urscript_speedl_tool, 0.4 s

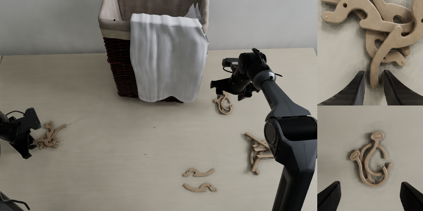R 266 769 461, -1 100 7, 100 1 -10, 70. L -449 843 303, 10 99 5, 55 -1 -84, 22. Camera 855, 1 88 48, 100 -1 0

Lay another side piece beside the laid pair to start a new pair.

speedl(in_tool([0.000, 0.000, 0.000, 0.00, 0.00, 0.00]), a=5) # right
rq_move(76) # right
speedl(in_tool([0.000, -0.003, -0.004, 0.02, 0.02, 0.00]), a=5) # left
rq_move(239) # left
